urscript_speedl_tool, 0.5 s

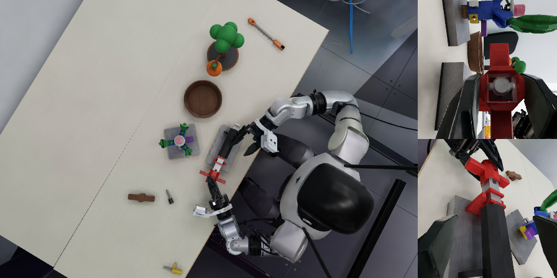R 98 973 5, -67 35 -65, -70 -60 39, 69. L 7 1011 -93, -36 0 93, 1 -100 1, 32. Camera 1083, 0 100 4, 100 0 0

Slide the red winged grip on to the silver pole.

speedl(in_tool([0.000, 0.000, 0.000, 0.00, 0.00, 0.00]), a=5) # right
rq_move(35) # right
speedl(in_tool([-0.017, 0.000, 0.018, 0.00, 0.00, 0.00]), a=5) # left
rq_move(194) # left
